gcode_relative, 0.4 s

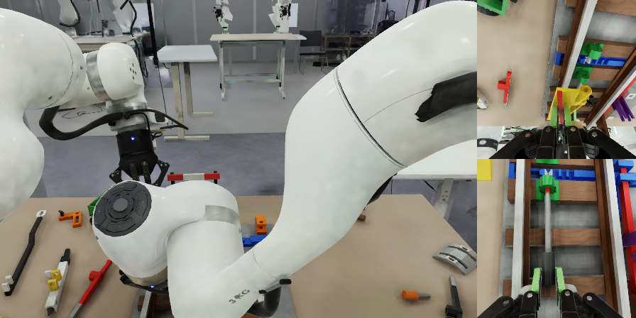R 399 109 43, 51 2 -86, 6 -100 1, 16. L 553 179 133, -38 -18 -91, 27 -96 8, 5. Camera -108 -34 557, 90 1 -43, 1 -100 -1

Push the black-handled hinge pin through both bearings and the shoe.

T1 G91 G1 X0.0 Y0.0 Z0.0 A0.0 B0.0 C0.0 S0.1
T2 G91 G1 X11.8 Y-14.4 Z-13.9 A1.6 B3.8 C0.5 S0.1
